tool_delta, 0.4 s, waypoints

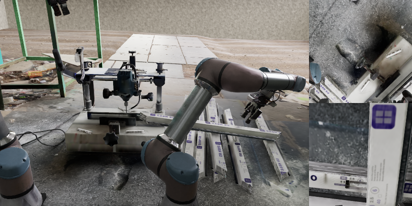R 527 622 1320, -47 88 2, -2 1 -100, 66. L -351 58 1037, 25 96 9, -60 8 79, 87. Camera 772, 1 37 93, 100 -1 0

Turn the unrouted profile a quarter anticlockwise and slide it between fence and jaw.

R638517464499515501501 L499500501498500500501
